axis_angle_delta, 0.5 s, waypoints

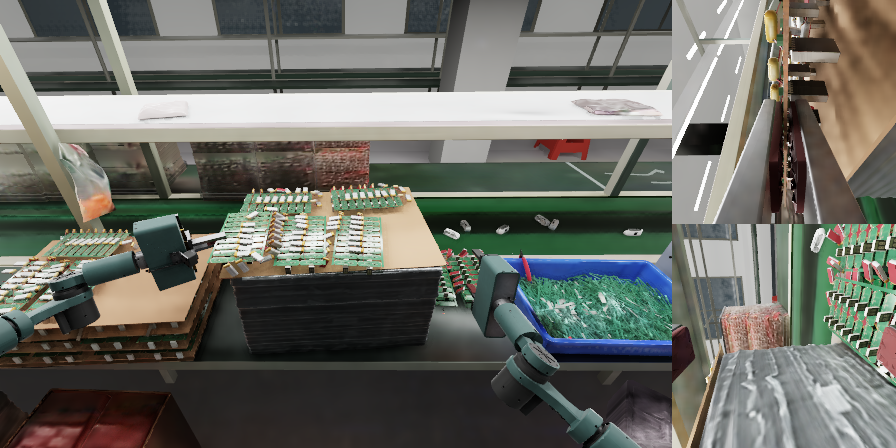R 729 -323 190, 98 -2 -22, -22 1 -98, 85. L 715 259 302, 45 -89 0, 0 0 -100, 2. Base. Camera 157 1 715, 83 1 -56, 0 -100 -1

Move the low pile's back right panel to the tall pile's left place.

right position: 0.0 0.0 0.0; gripper: 8.6
left position: 0.4 1.0 -2.1; rotation: 0.71 0.63 0.31 0.9; gripper: 0.0
